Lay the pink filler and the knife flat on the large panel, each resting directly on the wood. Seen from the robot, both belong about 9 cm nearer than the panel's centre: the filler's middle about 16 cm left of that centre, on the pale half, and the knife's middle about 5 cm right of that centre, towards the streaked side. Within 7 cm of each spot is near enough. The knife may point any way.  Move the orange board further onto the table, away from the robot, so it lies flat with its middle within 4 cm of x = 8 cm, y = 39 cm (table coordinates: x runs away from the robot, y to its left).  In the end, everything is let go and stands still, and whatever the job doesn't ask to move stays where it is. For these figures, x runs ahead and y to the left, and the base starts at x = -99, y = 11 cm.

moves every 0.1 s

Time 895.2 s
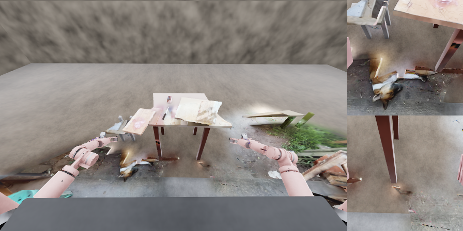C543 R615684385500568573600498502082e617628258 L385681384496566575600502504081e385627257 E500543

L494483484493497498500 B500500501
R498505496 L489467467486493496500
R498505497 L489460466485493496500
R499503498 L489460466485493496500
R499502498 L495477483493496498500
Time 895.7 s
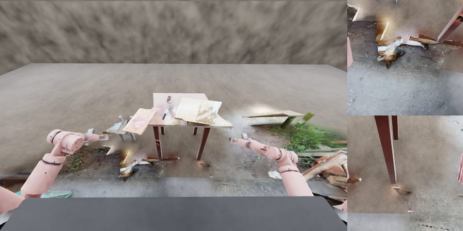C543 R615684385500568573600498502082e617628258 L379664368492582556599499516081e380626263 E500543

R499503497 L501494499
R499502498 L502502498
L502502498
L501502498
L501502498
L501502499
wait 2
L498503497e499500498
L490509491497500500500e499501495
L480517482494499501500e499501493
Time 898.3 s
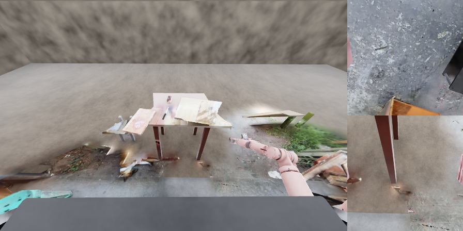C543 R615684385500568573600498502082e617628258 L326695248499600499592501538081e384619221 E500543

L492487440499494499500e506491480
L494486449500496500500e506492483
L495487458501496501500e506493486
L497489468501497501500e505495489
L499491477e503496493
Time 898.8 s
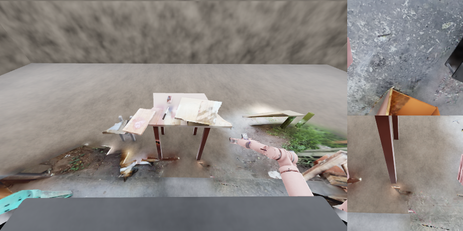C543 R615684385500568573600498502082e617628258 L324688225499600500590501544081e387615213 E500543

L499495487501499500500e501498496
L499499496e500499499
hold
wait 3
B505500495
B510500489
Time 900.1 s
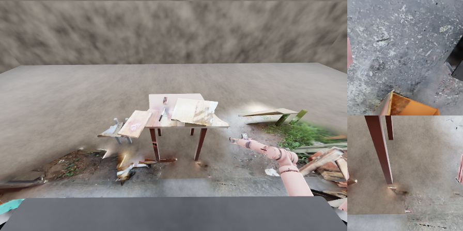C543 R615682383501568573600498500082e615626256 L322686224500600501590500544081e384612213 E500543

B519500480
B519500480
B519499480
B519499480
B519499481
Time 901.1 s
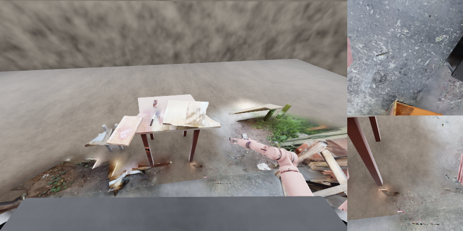C543 R616682383501568573600498500082e616627256 L322686226500600501590500543081e385613214 E500543

B519499480
B518499480
B518499481
B519499481
B519499480
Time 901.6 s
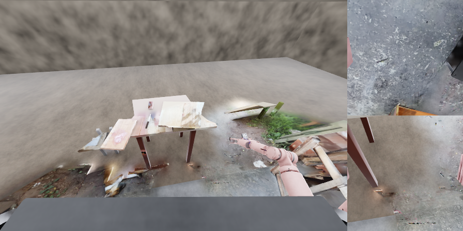C543 R616684381501568573600498500082e616628255 L323688224500600501590500543081e385615212 E500543

B519499480
B519499480
B519499480
B519499481
B519499481
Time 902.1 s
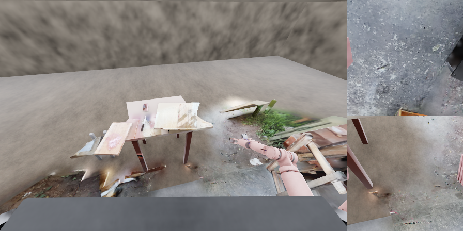C543 R618683384501568573600498501082e619627257 L326687225500600501590500544081e388613214 E500543

B519499481
B519500480
B519500480
B519500480
B519499480
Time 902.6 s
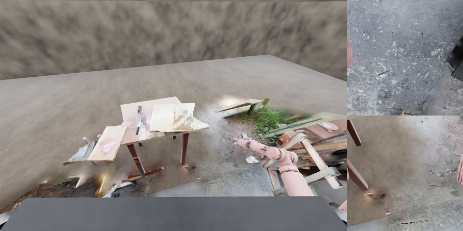C542 R614681385502568573600498500082e613625258 L320685229500600501590500543081e382611218 E500543

B519499480
B519499480
B519499481
B519499481
B519499481
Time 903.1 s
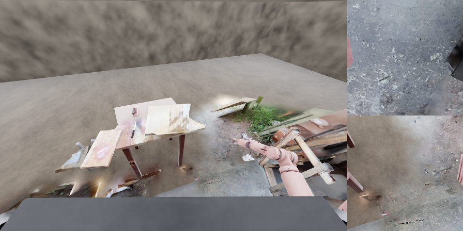C543 R615685380501568573600498501082e616629253 L323689221500600501590500544081e385616210 E500543

B519499480
B519499480
B519499480
B519500480
B519500480
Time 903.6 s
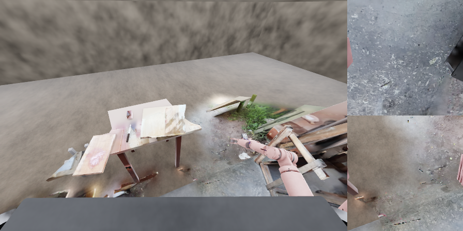C543 R613681384500568573600498502082e616626257 L323685221500600501589500545081e386612211 E500543

B519500480
B520499481
B520499481
B520499481
B519499480
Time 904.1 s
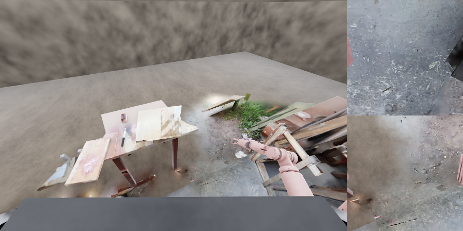C543 R615683383500568573600498501082e616627256 L323687222500600501590500544081e386614211 E500543

B519499480
B519500480
B519500480
B519500480
B519499481
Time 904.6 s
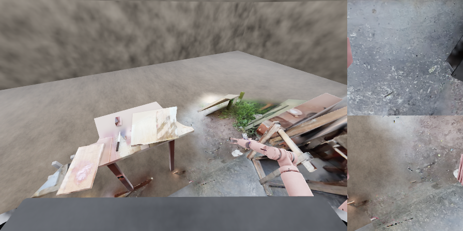C543 R617682382502568573600498500082e616626255 L323686225500600501590500543081e386612214 E500543

B519499481
B519499481
B519499480
B519500480
B520500480
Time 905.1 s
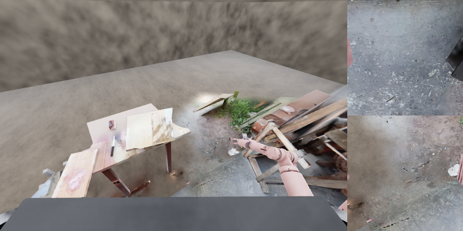C543 R615682384501568573600498500082e615626257 L322686227500600501590500543081e384612215 E500543

B520500480
B520499480
B519499480
B519499481
B519500481
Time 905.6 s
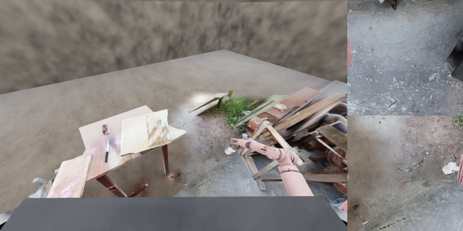C543 R620684381501568573600498500082e620628254 L327688224500600501590500543081e389615212 E500543

B519500481
B519500480
B519500480
B519499480
B519499480
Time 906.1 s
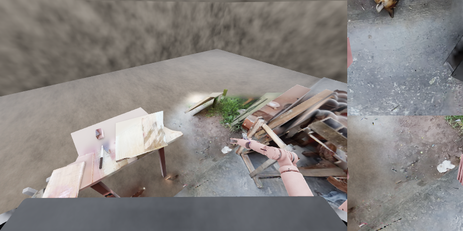C543 R615682378502568573600498499082e613626252 L319686225500600501591500542081e381612213 E500543

B519499481
B520500480
B520500480
B520500480
B519500480
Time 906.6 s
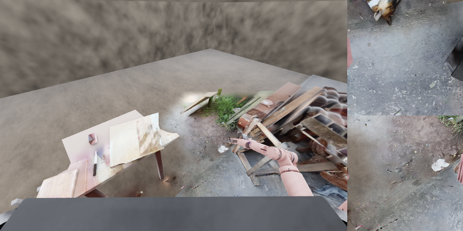C543 R618680384501568573600498501082e619625258 L326684224500600501590500544081e388611213 E500543

B519500481
B519499481
B519499481
B520499480
B520500480
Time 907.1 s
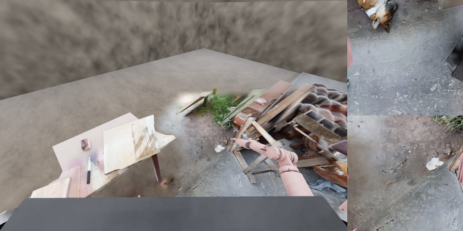C543 R618682380502568573600498500082e617626253 L323686225500600501590500543081e386612213 E500543

B520500480
B514500486
B509500492
hold
hold
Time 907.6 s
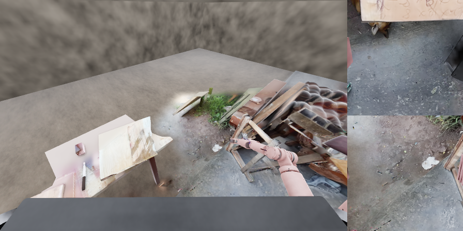C543 R616683383501568573600498501082e617627256 L324687223500600501590500544081e386613212 E500543

hold
hold
L499502501500501500500e499500500
L495509503501505499500e495500500
L491518504502511499500e490499500
L487525504502514499500e487498500
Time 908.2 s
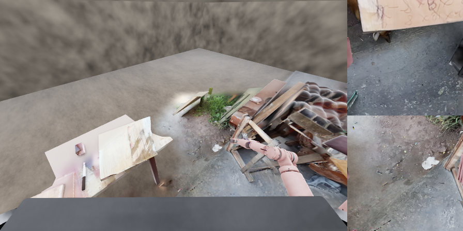C543 R616683383501568573600498501082e617627256 L321692224501600503594498533081e383613212 E500543

L486530503502517499500e483497501
L485532500502519500500e481496501
L485533495501519500500e480495501
L484531490500518500500e479495502
L485528485499517501500e480495503
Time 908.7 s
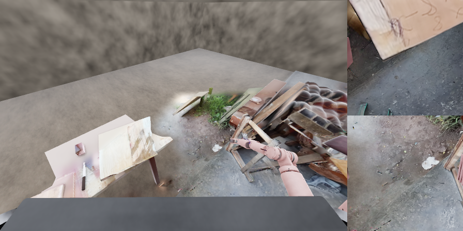C543 R616683383501568573600498501082e617627256 L312710222502600504600498497081e373610213 E500543

L486524482498515502500e483495502
L489519481497512502500e485495502
L491513484497509501500e489496502
L495507490498505500500e492498502
L498502496e498499500
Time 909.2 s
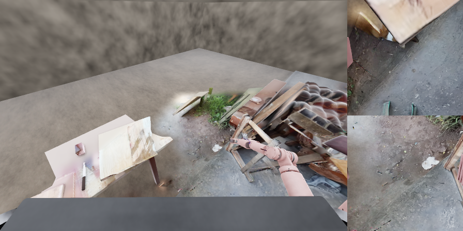C543 R616683383501568573600498501082e617627256 L307717215500600500598500479081e367608214 E500543

hold
hold
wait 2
L500504501e499501502
L500514502e495502507
L500522502e491503512
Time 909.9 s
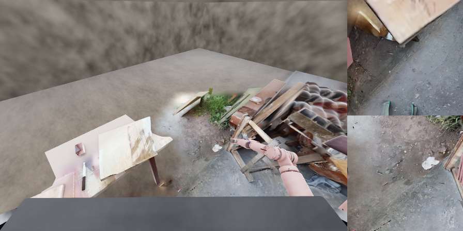C543 R616683383501568573600498501082e617627256 L307721214500600500598500479081e365609216 E500543

L501524501e488503516
L500520500e489503515
L500513499e492501510
L501505499e498501503
hold
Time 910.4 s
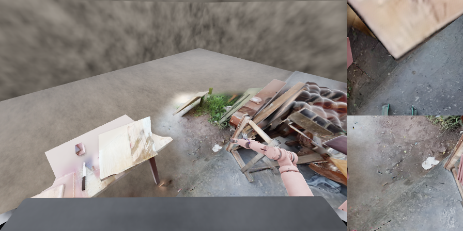C543 R616683383501568573600498501082e617627256 L307728214500600500598500479081e361609221 E500543

hold
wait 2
L502500506
L505500511
L506501512
L506501512
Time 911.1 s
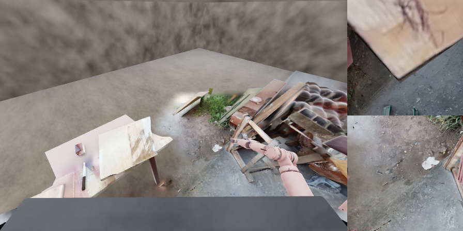C543 R616683383501568573600498501082e617627256 L308728218500600500598500479081e363611221 E500543

L504501507
L501501508
L499500512
L498500513
L498500514
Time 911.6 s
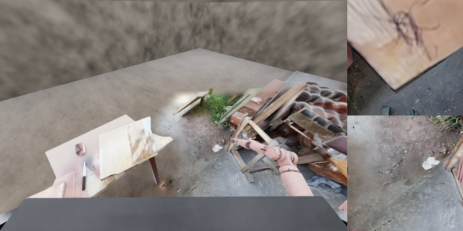C543 R616683383501568573600498501082e617627256 L309728224500600499598500479081e365612222 E500543

L499500514
L498500514
L498501513
L498501514
L498500514
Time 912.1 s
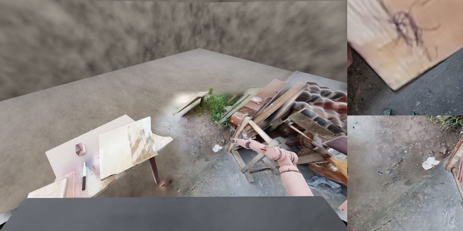C543 R616683383501568573600498501082e617627256 L308729231500600499598500479082e364613226 E500543

L498500514
L498500514
L498500514
L498500514
L499500514
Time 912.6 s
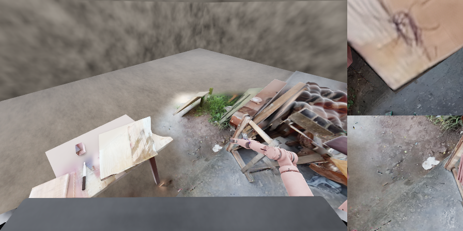C543 R616683383501568573600498501082e617627256 L307728238500600500598500479082e363614229 E500543

L498500514
L498501514
L498500514
L498500514
L498500515
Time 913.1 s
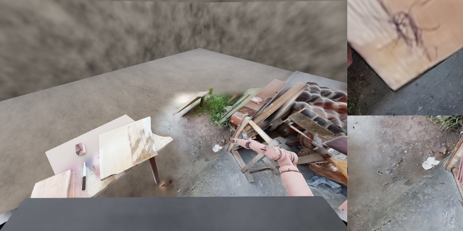C543 R616683383501568573600498501082e617627256 L306728246500600500598500479082e362615233 E500543

L498500514
L498500513
L499500513
L498500514
L498501514
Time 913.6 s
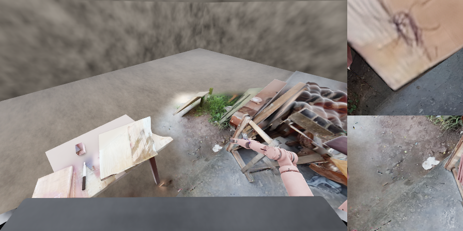C543 R616683383501568573600498501082e617627256 L305729253500600499598500479082e360615238 E500543

L498500515
L499500515
L499500514
L498500513
L499479503
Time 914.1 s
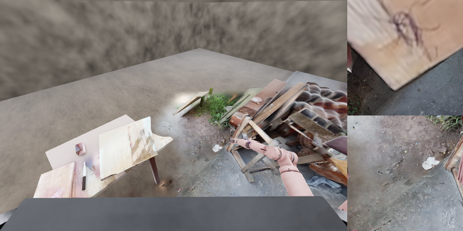C543 R616683383501568573600498501082e617627256 L304729259500600499598499479082e359615242 E500543

L500458494
L502457510500492501500
L504460529500483501500
L502478522501490500500
L500496506
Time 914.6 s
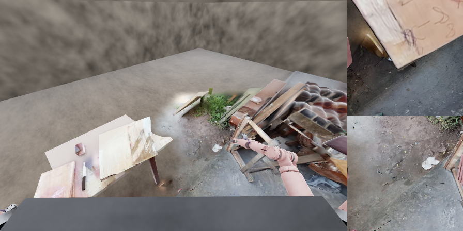C543 R616683382501568573600498501082e617627256 L305709267500600501600500494082e363616239 E500543

hold
hold
hold
L501500504500499500500e501501502
L503501514500494500500e500502510
L505501528500489499500e500503520
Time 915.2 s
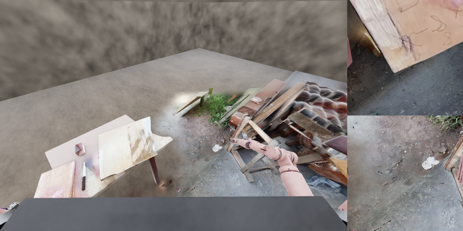C543 R616683383501568573600498501082e617627256 L306709271500600500600500501082e363617242 E500543

L507499539500486499500e499503529
L507496546500483500500e501503534
L507494549500482500500e501501536
L506492548500482500500e500499534
L505491542501484501500e501498530
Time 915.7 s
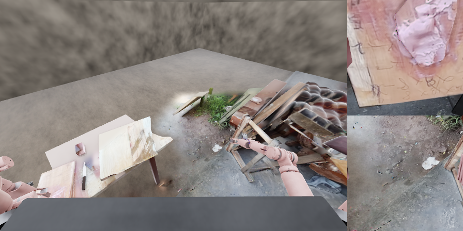C543 R616683383501568573600498501082e617627256 L309706294500600500594500535082e363617259 E500543

L503491533501488501500e502498523
L503494520500493500500e500498515
L501498508e500499506
hold
hold
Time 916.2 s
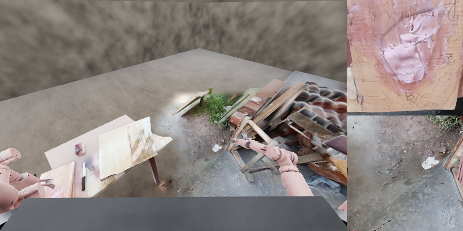C543 R616683383501568573600498501082e617627256 L310704301500600500590500543082e363617265 E500543

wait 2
L501512499e501501499
L505538493500499500500e504502498
L509554486500497500500e506504498
L510543485e504503498
L505517492e501501499
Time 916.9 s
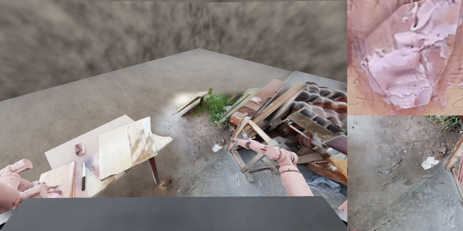C543 R616683383501568573600498501082e617627256 L312722297500600500589500546082e365617264 E500543

L502503498
hold
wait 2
L501503498
L503505496
L503503497
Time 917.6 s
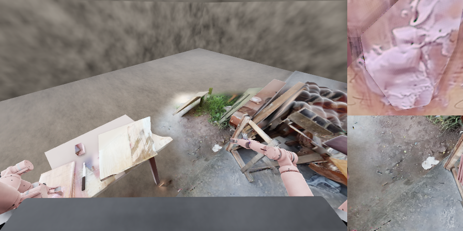C543 R616683383501568573600498501082e617627256 L313723296500600500589500546082e365618264 E500543

L501504499
L500505500
L500503500500500500493
L500501500500500500493
L500500500500500500495
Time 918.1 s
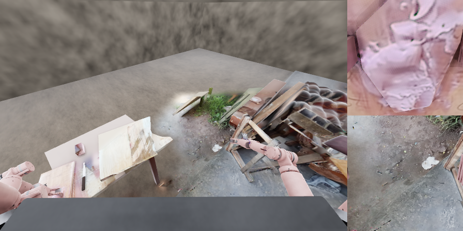C543 R616683383501568573600498501082e617627256 L314725295500600500589500546076e365618263 E500543

hold
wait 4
L500500500500500500494
L500500500500500500494
hold
hold
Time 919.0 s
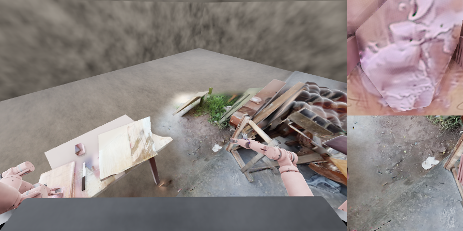C543 R616683383501568573600498501082e617627256 L314725295500600500589500545073e365618263 E500543

hold
hold
L500500500500500500505
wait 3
L500499500500500500504
hold
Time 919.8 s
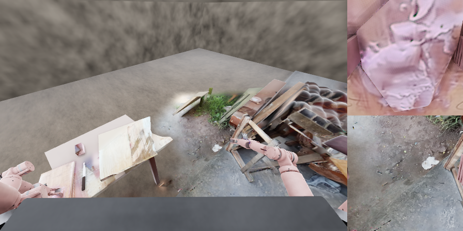C543 R616683383501568573600498501082e617627256 L314725296500600500589500545071e365618263 E500543

L500499500500500500490
L500498500500500500494
L500495500500500500495
L500493500500500500495
L500488500500500500505
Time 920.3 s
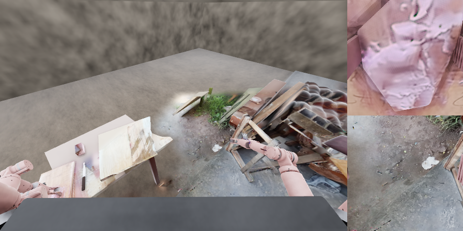C543 R616683383501568573600498501082e617627256 L313722297499600501589500545070e365618263 E500543

L500482500
L500490500
hold
hold
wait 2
L508477506
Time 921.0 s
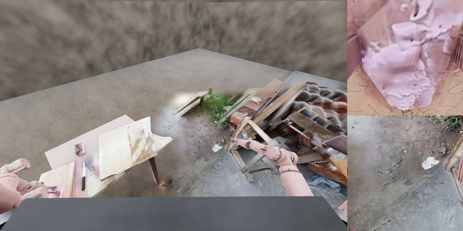C543 R616683383501568573600498501082e617627256 L314716296500600500589500545070e367618263 E500543

L516455513
L523456519496494498500
L529460523490489495500
L530459527491490495500
L529458528492491496500
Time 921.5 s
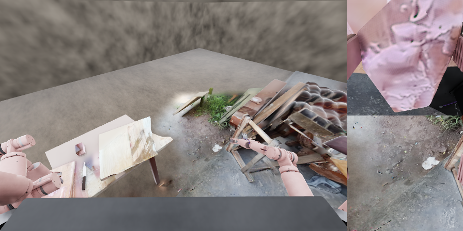C543 R616683383501568573600498501082e617627256 L329693306508599487581501558070e371617274 E500543

L516477516496495498500
L502495507
hold
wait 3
L507503506e503500503
L524510522499500498500e509499511
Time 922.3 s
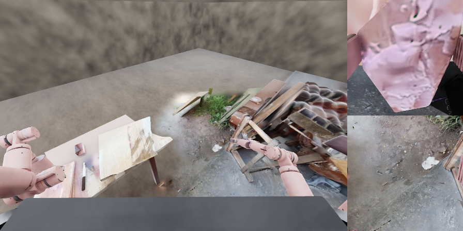C543 R616683383501568573600498501082e616627256 L333690311509598485579502561070e373615281 E500543

L546518540499500497500e516496521
L564520554499500497500e524494528
L577517561e529489534
L581510562e532486535
L579504557500502501500e531482534
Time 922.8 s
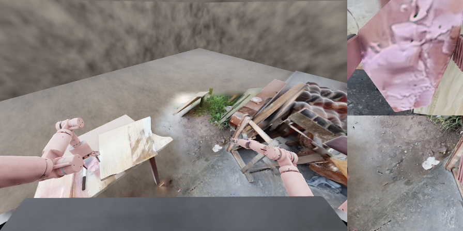C543 R616683383501568573600498501082e617627256 L370699341512598483579501562070e385611296 E500543

L568499548501502502500e528482529
L553496536502502502500e523485521
L531496520502502502500e514491511
L511498507e506497504
L502500501
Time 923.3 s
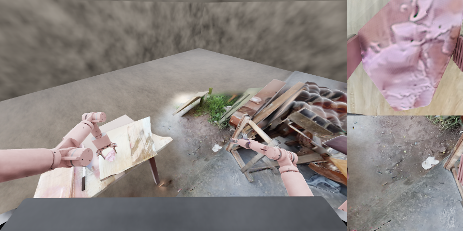C543 R616683383501568573600498501082e616627256 L389698354508599485580502560070e394605304 E500543

hold
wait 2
L501509499e499498502
L502526497e498497503
L502527495e497497503
L501512496e498498502
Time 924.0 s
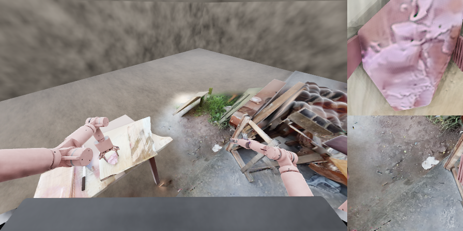C543 R616683383501568573600498501082e616627256 L390706353509599485580502559070e394605305 E500543

L500502499
hold
hold
hold
L500501500500499500514
L500501500500500500512
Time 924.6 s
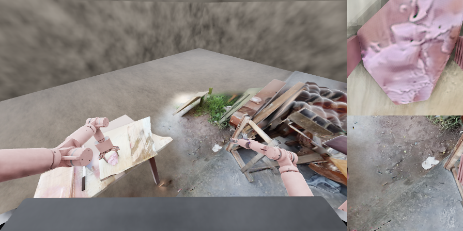C543 R616683383501568573600498501082e616627256 L390707353509599485580502560075e394605305 E500543

L500500500500500500509
hold
hold
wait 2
L500486500
L500472500
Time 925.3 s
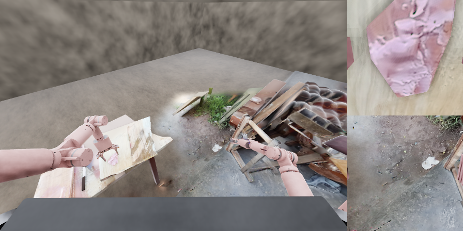C543 R616683383501568573600498501082e616627256 L390702354508599486580502560080e395606303 E500543

L492462494500500500466
L484454488500500500466
L476456485507502504476
L470460481514505507494
L484481485508502504500
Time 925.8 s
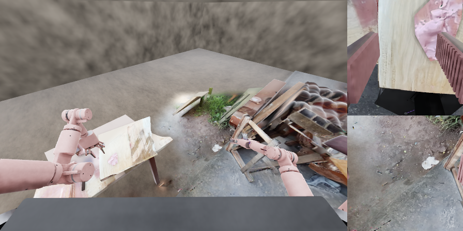C543 R616683383501568573600498501082e616627256 L380680347502600496583500556046e397614292 E500543

L497497496
hold
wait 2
L499504499e499502497
L494515496503502499500e497508485
L487526491507503499500e496516469
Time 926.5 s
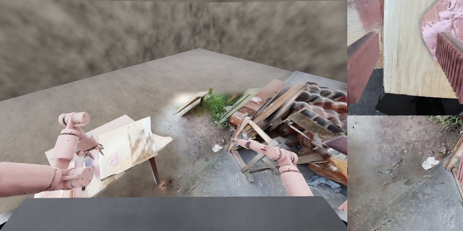C543 R616683382501568573600498501082e616627256 L377683345502600501583498555046e397617285 E500543

L480533483510502501500e494520455
L472533476512503503500e493520443
L463529469512503504500e492517437
L457521465512503507500e493511434
L453510463512503510500e494504434
